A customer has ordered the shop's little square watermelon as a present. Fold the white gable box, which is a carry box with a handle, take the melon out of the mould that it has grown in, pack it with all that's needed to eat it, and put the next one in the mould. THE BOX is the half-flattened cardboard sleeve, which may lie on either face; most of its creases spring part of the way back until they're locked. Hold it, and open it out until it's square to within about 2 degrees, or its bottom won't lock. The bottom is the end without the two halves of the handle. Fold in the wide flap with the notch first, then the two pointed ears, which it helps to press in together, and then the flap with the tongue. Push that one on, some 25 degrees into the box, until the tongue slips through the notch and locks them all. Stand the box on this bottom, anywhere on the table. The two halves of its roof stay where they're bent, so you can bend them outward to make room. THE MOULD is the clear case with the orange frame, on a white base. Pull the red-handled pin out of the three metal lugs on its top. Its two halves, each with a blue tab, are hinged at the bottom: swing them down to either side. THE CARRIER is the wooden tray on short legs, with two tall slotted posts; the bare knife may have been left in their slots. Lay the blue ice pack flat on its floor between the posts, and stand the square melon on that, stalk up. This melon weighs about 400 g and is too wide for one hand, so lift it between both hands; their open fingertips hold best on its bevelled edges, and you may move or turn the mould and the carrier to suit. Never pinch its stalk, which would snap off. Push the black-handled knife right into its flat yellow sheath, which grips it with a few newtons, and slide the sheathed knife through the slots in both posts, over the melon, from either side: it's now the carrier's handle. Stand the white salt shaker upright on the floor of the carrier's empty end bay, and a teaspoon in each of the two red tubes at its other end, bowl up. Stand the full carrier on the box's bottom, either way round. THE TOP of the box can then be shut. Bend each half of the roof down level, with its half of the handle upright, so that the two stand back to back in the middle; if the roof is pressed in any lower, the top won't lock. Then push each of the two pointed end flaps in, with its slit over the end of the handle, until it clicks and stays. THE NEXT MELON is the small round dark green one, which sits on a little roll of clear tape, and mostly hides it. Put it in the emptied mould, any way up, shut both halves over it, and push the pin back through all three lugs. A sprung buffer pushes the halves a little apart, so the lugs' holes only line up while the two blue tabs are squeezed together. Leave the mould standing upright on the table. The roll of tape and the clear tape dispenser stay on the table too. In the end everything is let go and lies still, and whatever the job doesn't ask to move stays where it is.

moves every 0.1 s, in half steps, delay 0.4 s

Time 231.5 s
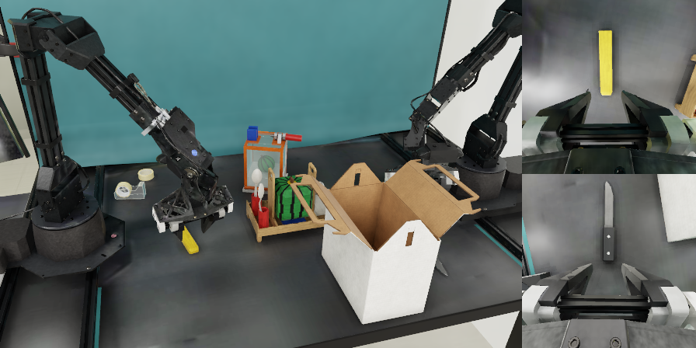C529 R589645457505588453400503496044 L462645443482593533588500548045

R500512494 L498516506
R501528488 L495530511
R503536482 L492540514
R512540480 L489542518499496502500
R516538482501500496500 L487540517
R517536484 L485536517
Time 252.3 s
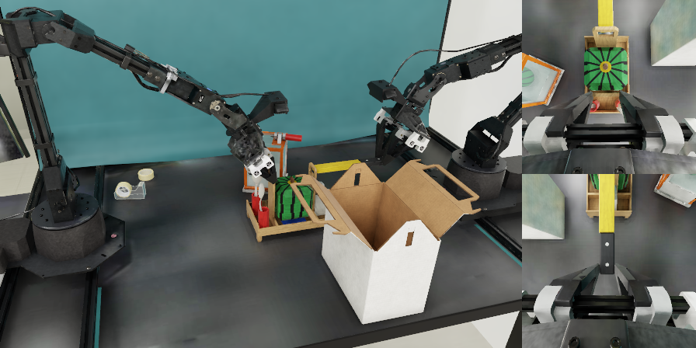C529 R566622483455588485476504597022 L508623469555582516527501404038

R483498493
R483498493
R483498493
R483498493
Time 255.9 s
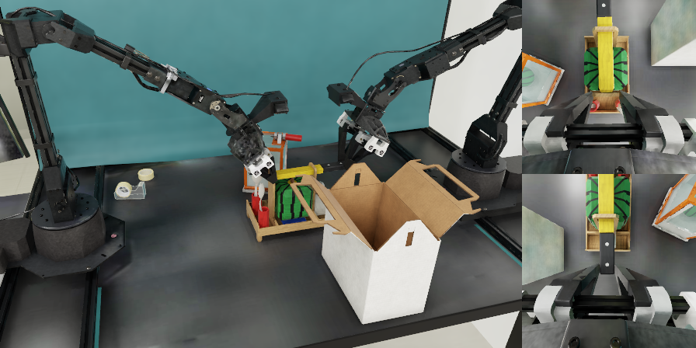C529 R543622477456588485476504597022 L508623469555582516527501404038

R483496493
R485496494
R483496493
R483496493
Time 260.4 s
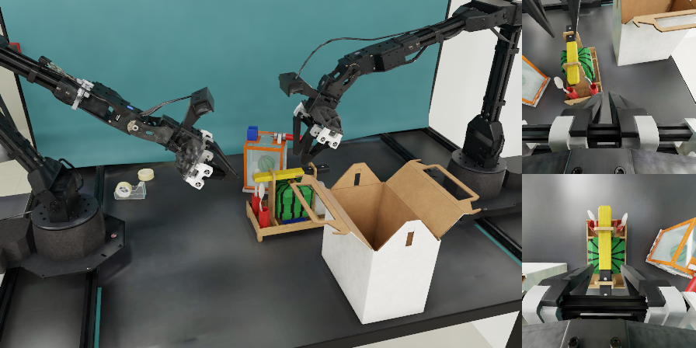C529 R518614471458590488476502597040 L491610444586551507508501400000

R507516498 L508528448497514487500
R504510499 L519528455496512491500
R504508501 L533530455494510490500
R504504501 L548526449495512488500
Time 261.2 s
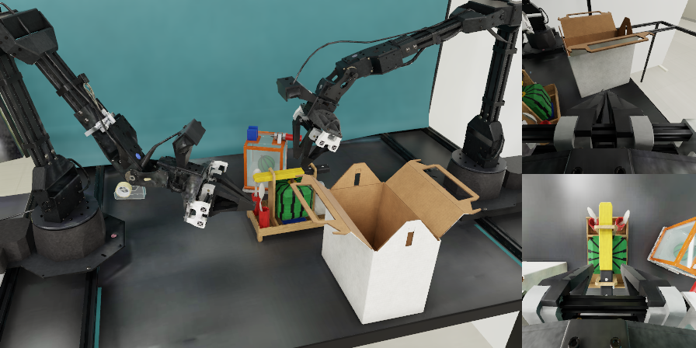C529 R519616471460591488476503597040 L502612421597522485485501401000

L530516483497502497500
L516516494
L511518497
L513518499497500503500
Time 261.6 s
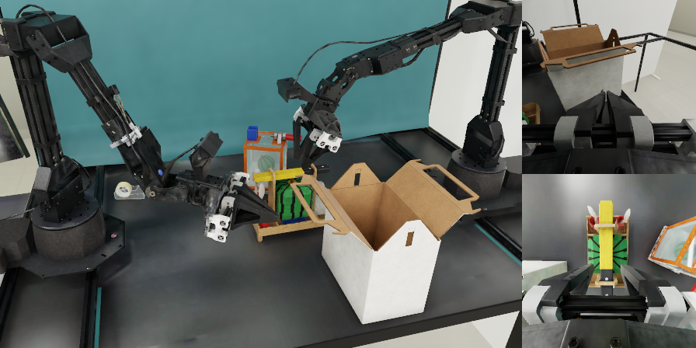C529 R519616471461591488476503597040 L511612414597514480480501402000

L513516497498500501500
L511516497
L511516497498500501500
L511516497
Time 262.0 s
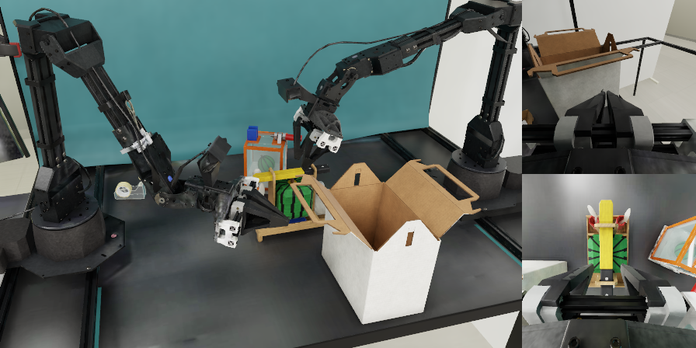C529 R519616471461591488476503597040 L514612413597512479479501402000

L511516499
L504516501
L499518504
L496518507
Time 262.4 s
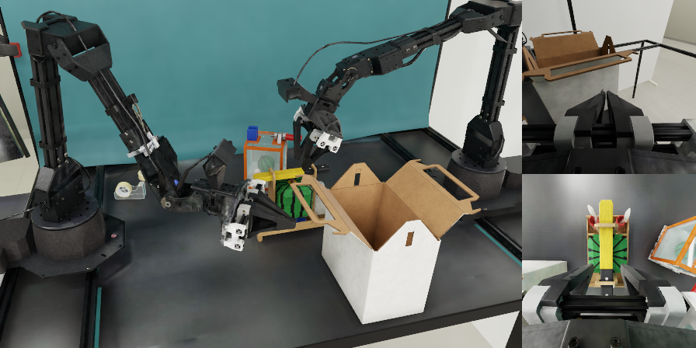C529 R519616471461591488476503597040 L517612411597510479478500402000

L498516508
L496516505
L496516507
L496516505
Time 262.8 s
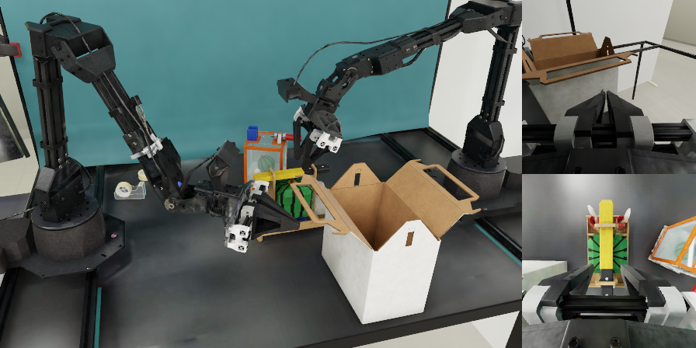C529 R519616471461591488476503597040 L518612410597509478478500402000

L498510506
L497510503
L497506503
L497504503
L499504504
L499502504
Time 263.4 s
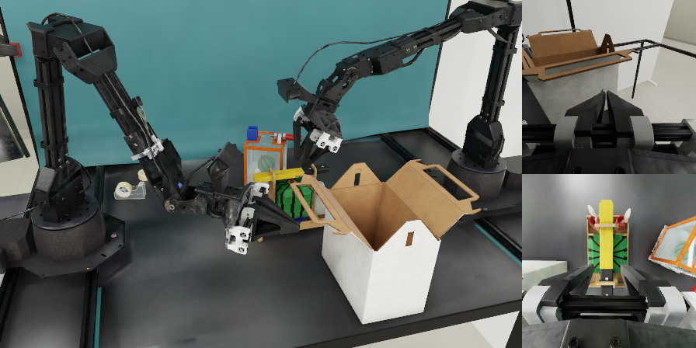C529 R519616471461591488476503597040 L518613410597511478478499402000

L498504501
hold
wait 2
R492516498
R485534496
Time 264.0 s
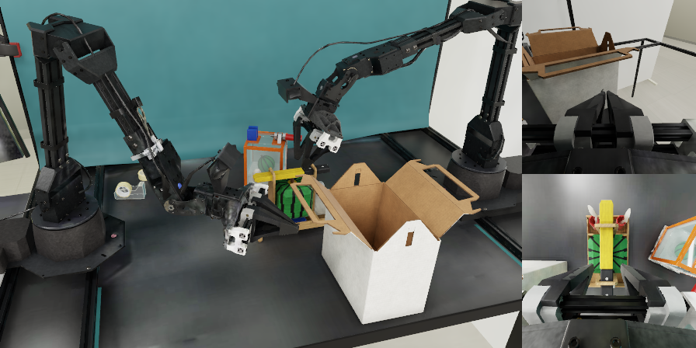C529 R519616471461591488476503597040 L518614410597511478478499402000

R483548493
R485550494501498496500
R493536496
R496520499
R498508499
R498506499
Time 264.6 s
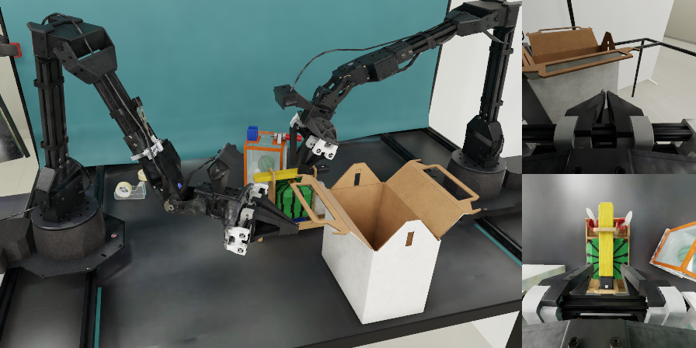C529 R517622470460591488476503597040 L518614411597511479478499402000

R500506500501500498460
R500506500501500498460
R498502501500500500474
R498502499500502500479
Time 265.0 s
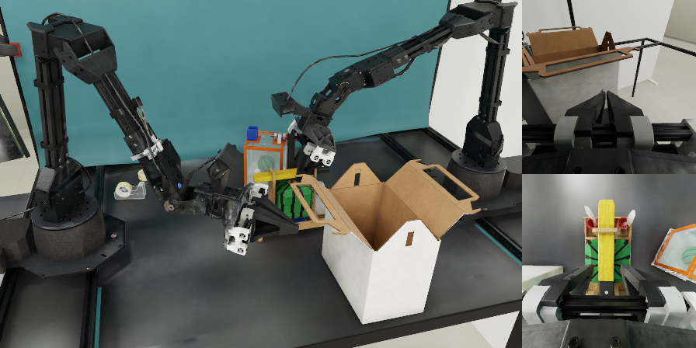C529 R516624470461591488476503597040 L518614411597512479479499402000

R498502499500500500479
R500502500500500500479
R500478500
R502454501
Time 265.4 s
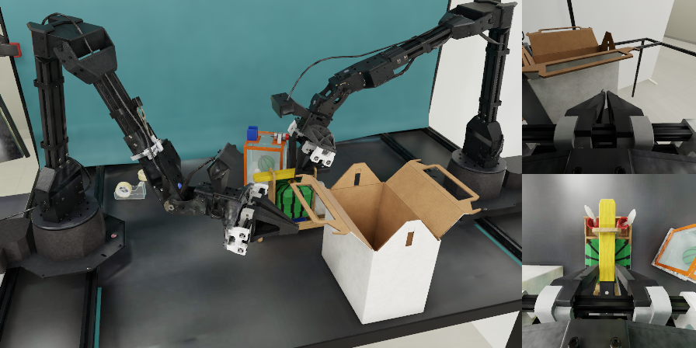C529 R516624470461591488476503597021 L518614411597512479479499402000

R505428504500486500490
R510404507499474504490
R512390510498464508490
R512388518497462512490
R514392516497460512490
R518396516497460512490
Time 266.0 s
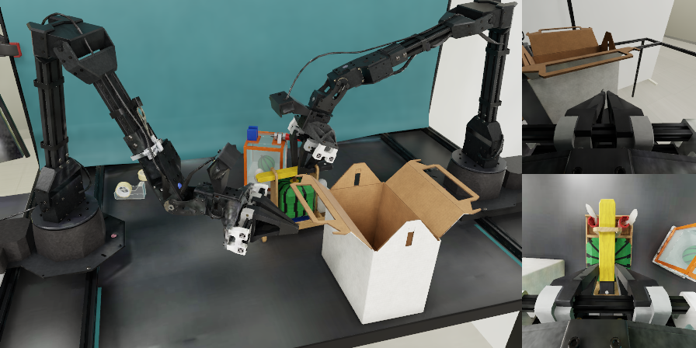C529 R519621469469594486466503594021 L518614411597512479479499402000

R519396514497458512490
R520396512495458511490
R521398512495458509490
R521398512495460509490
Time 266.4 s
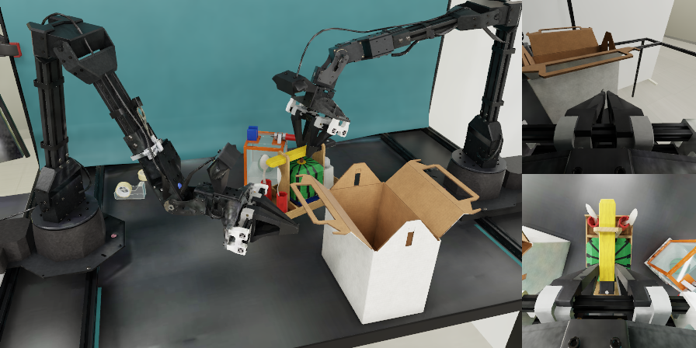C529 R522609471474594477442504581021 L518614411597512479479499402000

R524398511497458510490
R526400511497458510490
R528404512497458510490
R528406510496456507490
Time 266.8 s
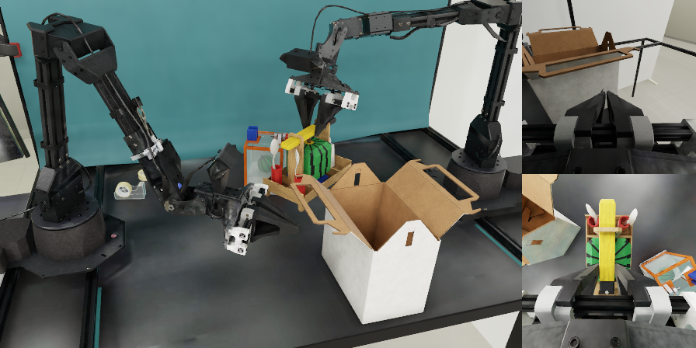C529 R526598472482593469422505562021 L518614411597512479479499402000

R528410510496456505490
R526418510496456505490
R527422506497456503490
R529426502497456503490
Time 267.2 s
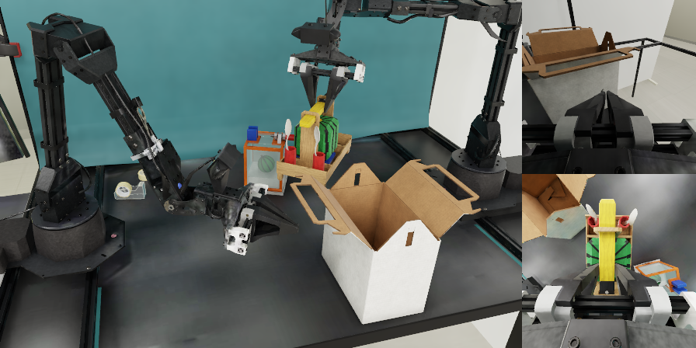C529 R530587473489593465409504541021 L518614411597512479479499402000

R532434476497456503490
R538438453497456503490
R537456429497464503490
R533468412497472503490
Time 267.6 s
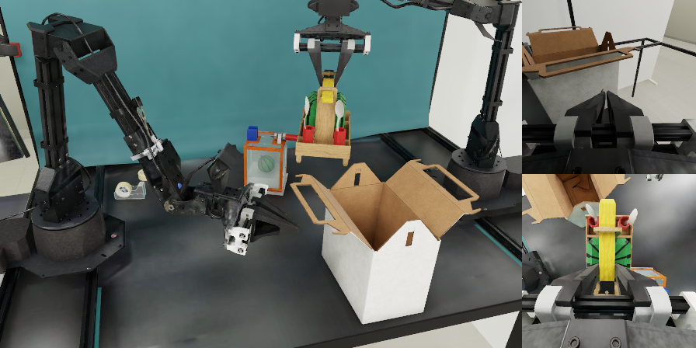C529 R535574475500593463401504510021 L518614411597512479479499402000

R530478409497478503490
R523480434497486503490
R522482436495490503490
R521482431495492503490
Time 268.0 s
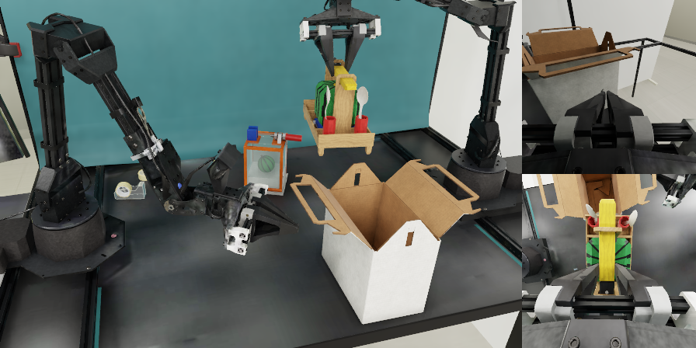C529 R540568465508593464401504489021 L518614411597512479479499402000

R527484418495490503490
R522484438495490503490
R521484439497494503490
R520484435497498503490
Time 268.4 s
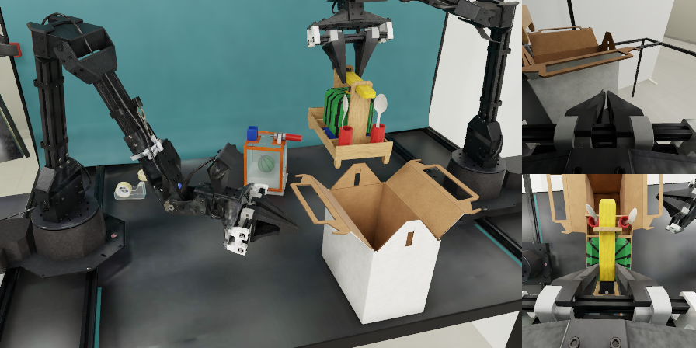C529 R543567454510593464402504483021 L518614411597512479479499402000

R521484431
R527482420495494503490
R527482420495496503490
R524482430
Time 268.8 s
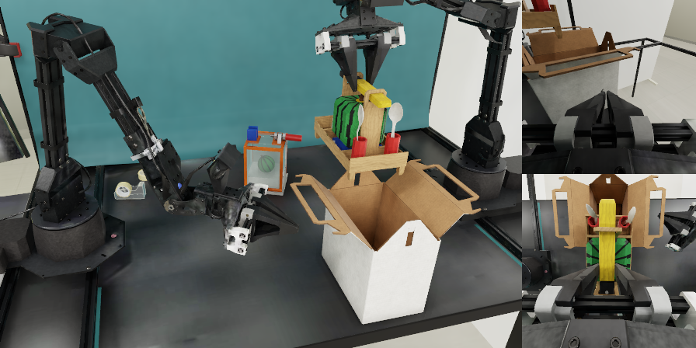C529 R546568443512593465402504479021 L518614411597512479479499402000

R522484438
R518486449
R516488459
R514486466
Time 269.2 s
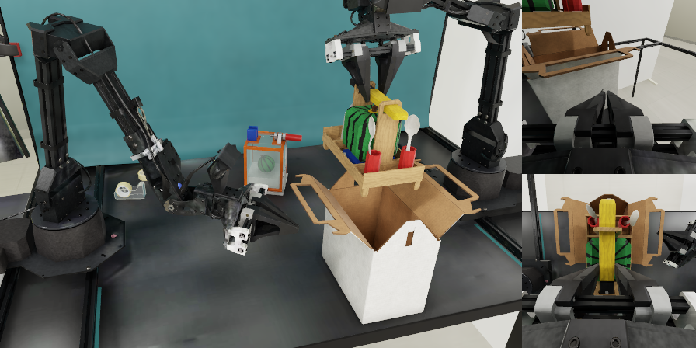C529 R550568429513593465403504477021 L518614411597512479479499402000

R509486476
R509488484
R507492491
R507498496
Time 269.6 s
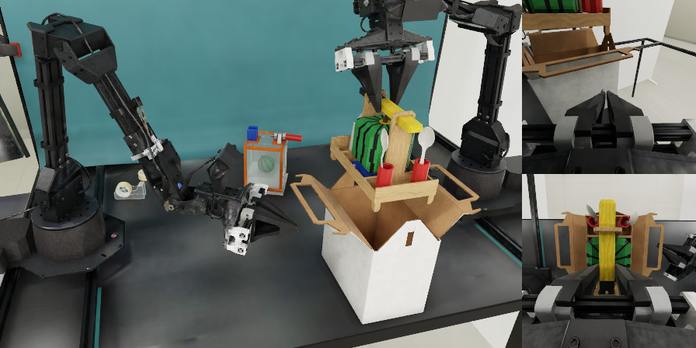C529 R552569421512593466403504477021 L518614411597512479479499402000

R509502496
R511500497
R513494497
R515484498
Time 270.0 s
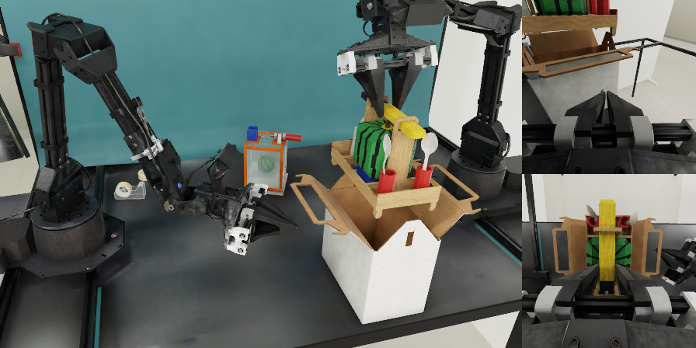C529 R551570419512593465403504477021 L518614411597512479479499402000

R515480500
R515476500495498503490
R515476500495498505490
R514476502495498503490
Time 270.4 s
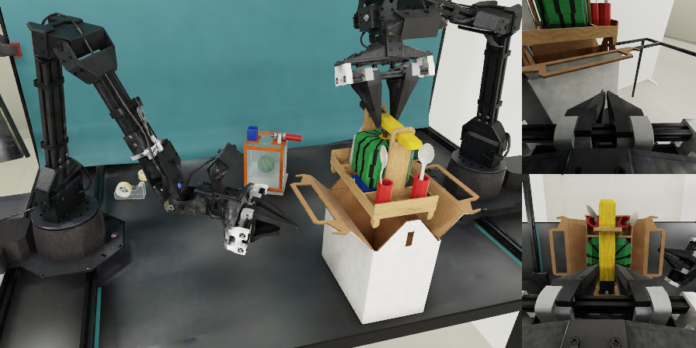C529 R551574419512593466403505478021 L518614411597511479479499402000

R512474501495498503490
R514474502495498505490
R508480500
R504486499
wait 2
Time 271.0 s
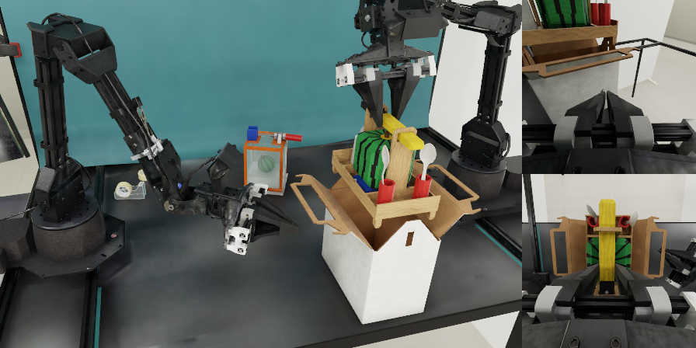C529 R552573419513593465403505477021 L518614411597511479479499402000

hold
R500508500
R502510499499500498490
R502514501
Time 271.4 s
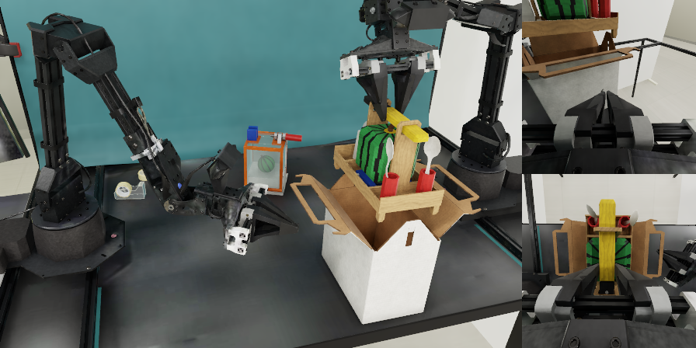C529 R553571419511593464403503477021 L518614411597511479479499402000

R501516502
R499518502
R501514502
R499516502
R499516504
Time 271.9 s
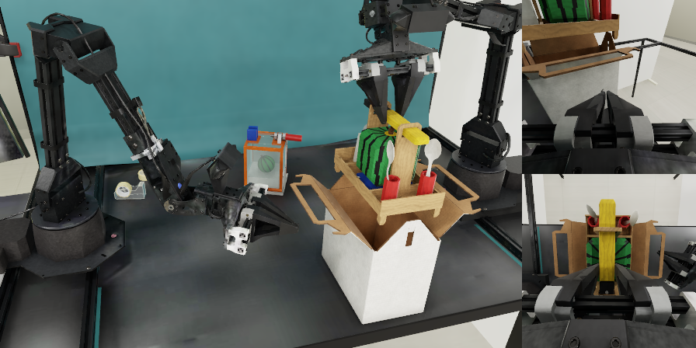C529 R553572418512592463403503476021 L518614411597511479479499402000

R499516504
R501516504
R499518504
R499516502
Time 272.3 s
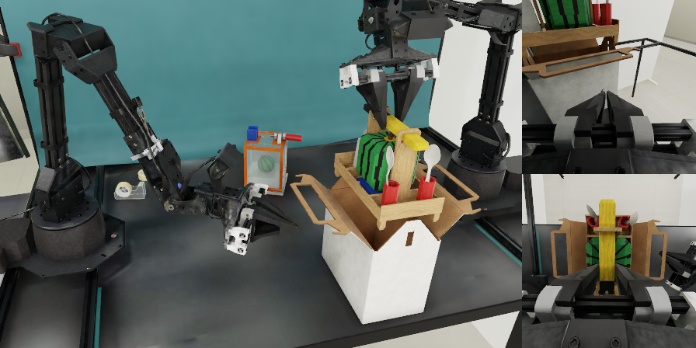C529 R553575418512592463403503476021 L518614411597511479479499402000

R499516504
R499518504
R501514502
R501508504
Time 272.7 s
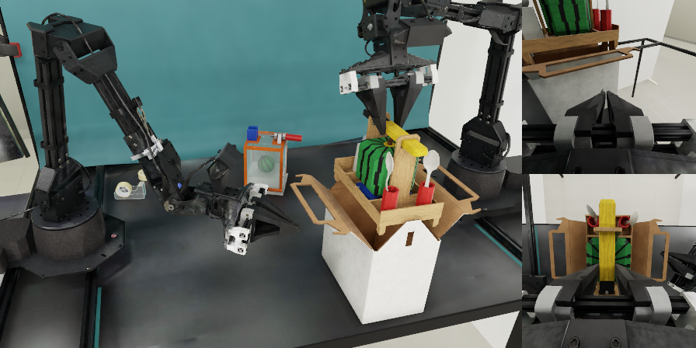C529 R553577418512592463403503476021 L518614411597511479479499402000

R499506504
R499504504
R501504504
R499504504
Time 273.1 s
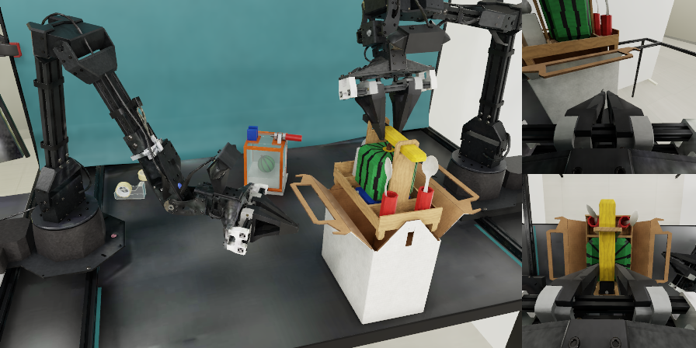C529 R553579418512592463403503477021 L518614411597511479479499402000

R499502504
hold
hold
hold
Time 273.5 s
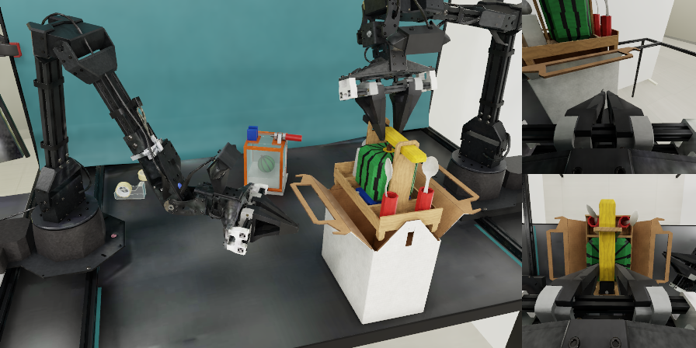C529 R553579418512592463403504477021 L518614411597511479479499402000

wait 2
R498512499
R496526501
R496544501
R496554501
R498568501
R496576501
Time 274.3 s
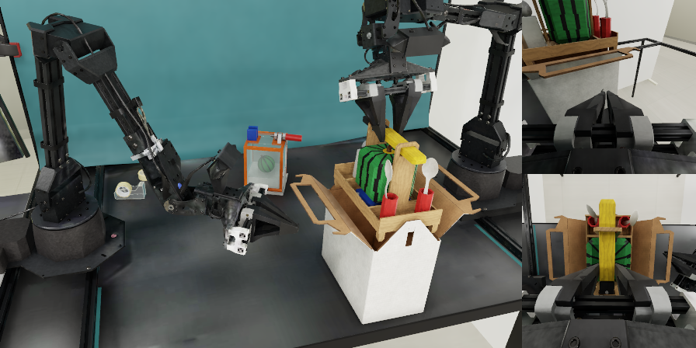C529 R553581418513592463403504476021 L518614411597511479479499402000

R498552501
R498554501
R498566499
R498552499
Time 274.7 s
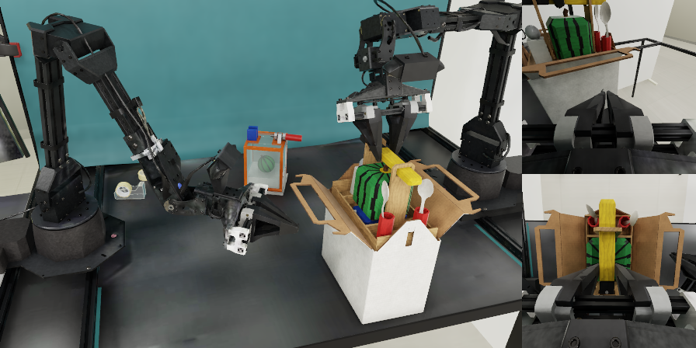C529 R553592418512592464403504476021 L518614411597511479479499402000

R498558499
R496568499
R496560499
R498562499504502495490
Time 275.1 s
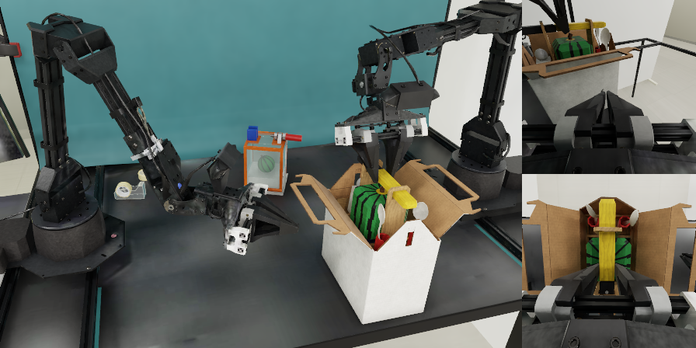C529 R553601419512592463403503476021 L518614411597511479479499402000

R498562499504502495490
R498562499502500494490
R501548498502500494490
R501542498502500494490
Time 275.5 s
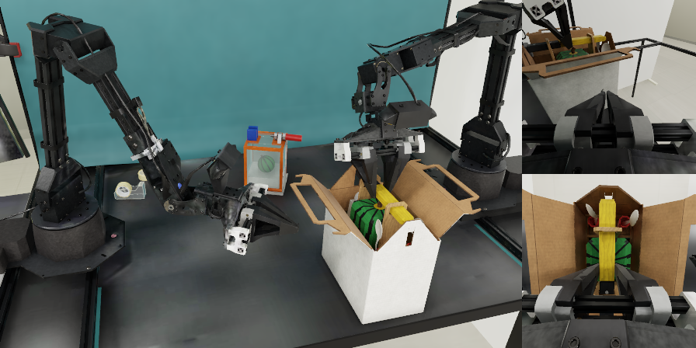C529 R553609419510592463403501476021 L518614411597511479479499402000

R499540498502500494490
R500540500502502494490
R500534500502502494490
R500532500504500495490
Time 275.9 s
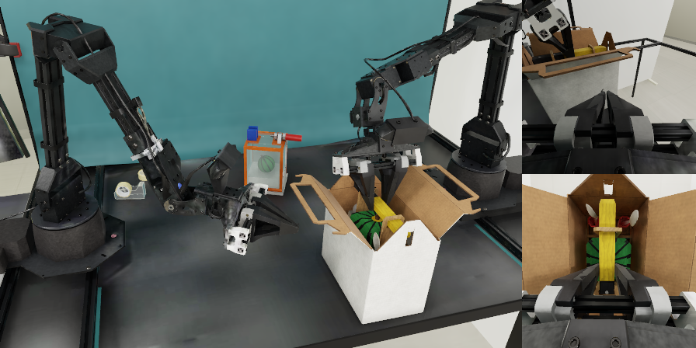C529 R553615419510592463403501476021 L518614411597511479479499402000

R500534500504500495490
R500536500
R500536500
R502530501
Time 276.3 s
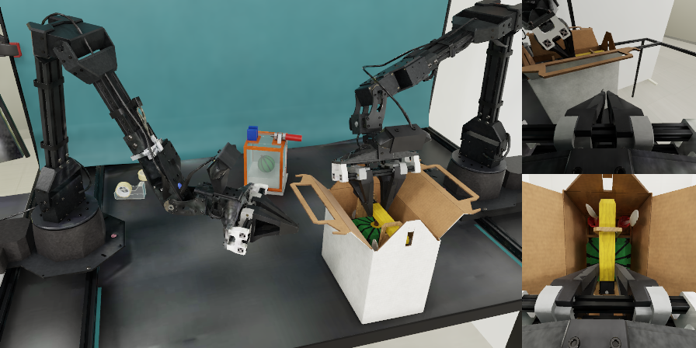C529 R553618418511592463403501476021 L518614411597511479479499402000

R502524501
R502520501502500494490
R502520499502500494490
R502520501502500494490
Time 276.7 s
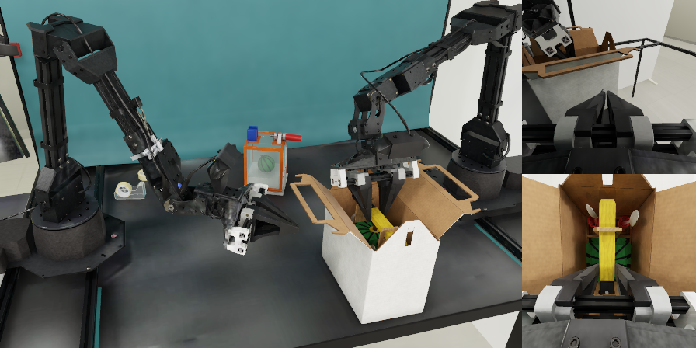C529 R553620419510592463403502476021 L518614411597511479479499402000

R502512501
R502510501
R501506502
R501504502
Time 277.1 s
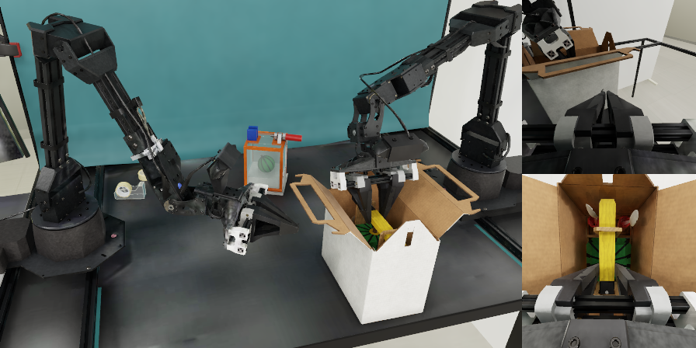C529 R553621418511592463403503476021 L518614411597511479479499402000

R501504502
R501504502
R501506504
R501506502
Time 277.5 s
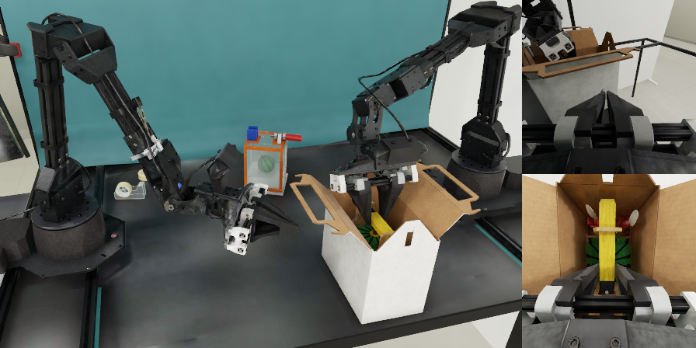C529 R553622418513592463403504476021 L518614411597511479479499402000

R501504502
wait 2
R499504502502500501520 L519502499
R500502500500500500520 L537504494
R500474500500500500516 L563508489
R500448500 L579508487501500498500
R497448497 L557506489
R495428495 L540502492
R495412496 L533500493
R495394495496502505500 L533502493
